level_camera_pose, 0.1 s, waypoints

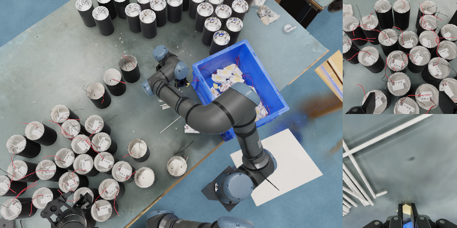R 78 1466 609, 43 90 -12, 27 0 96, 14. L -349 1048 -27, -33 88 34, 74 2 67, 88. Camera 1482, 0 96 28, 100 0 0
R520866402543590488527500596014 L413762243467588534574502567088

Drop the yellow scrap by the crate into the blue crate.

R517859402543589488526500596001
